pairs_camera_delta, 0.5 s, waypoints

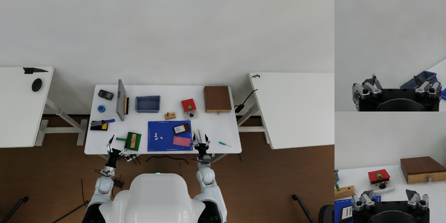R 228 162 1279, 0 -73 68, 99 7 7, 78. L -305 170 1191, 24 -90 35, 87 36 34, 83. Camera 1375, 2 -40 -91

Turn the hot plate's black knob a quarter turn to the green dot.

R: position x=-16 y=-62 z=+3 rotation rx=-24.8 ry=+2.3 rz=-1.9 grip=-20
